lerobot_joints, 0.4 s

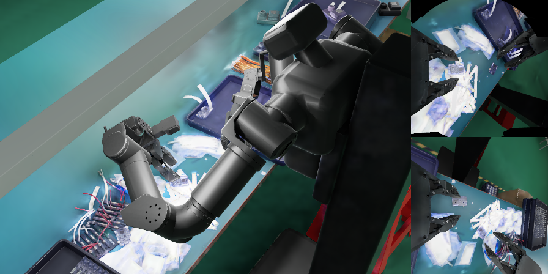R joints -26 -42 57 -144 12 61 71, 229 21 69, -17 54 -83, 95 31 1, 56. L joints -21 55 -29 -107 -4 -6 -94, 319 202 63, -29 -43 -85, -79 61 -4, 57. Camera -427 951 1253, 45 -55 -70, -77 -64 0
{"right_j1.pos": -26.4, "right_j2.pos": -41.9, "right_j3.pos": 57.3, "right_j4.pos": -144.0, "right_j5.pos": 12.4, "right_j6.pos": 60.7, "right_j7.pos": 70.5, "right_grip.pos": 52, "left_j1.pos": -21.1, "left_j2.pos": 54.7, "left_j3.pos": -28.9, "left_j4.pos": -107.5, "left_j5.pos": -4.1, "left_j6.pos": -6.3, "left_j7.pos": -94.0, "left_grip.pos": 53}

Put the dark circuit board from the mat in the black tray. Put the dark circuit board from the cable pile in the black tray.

{"right_j1.pos": -30.2, "right_j2.pos": -39.9, "right_j3.pos": 63.9, "right_j4.pos": -143.9, "right_j5.pos": 15.6, "right_j6.pos": 63.3, "right_j7.pos": 72.0, "right_grip.pos": 52, "left_j1.pos": -26.7, "left_j2.pos": 54.2, "left_j3.pos": -35.0, "left_j4.pos": -105.2, "left_j5.pos": -4.3, "left_j6.pos": -9.0, "left_j7.pos": -95.7, "left_grip.pos": 52}
